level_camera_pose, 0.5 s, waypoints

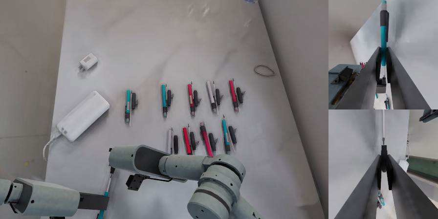R -112 543 62, -70 71 12, -69 -71 13, 8. L -141 540 -33, 69 71 -13, -70 71 12, 9. Camera 580, 2 94 35, 100 -2 0
R472636265430571512431429513008 L465635242569571487430571512009

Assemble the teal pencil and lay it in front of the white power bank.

R472636264431571512430430513000 L465634243569571488430570512000
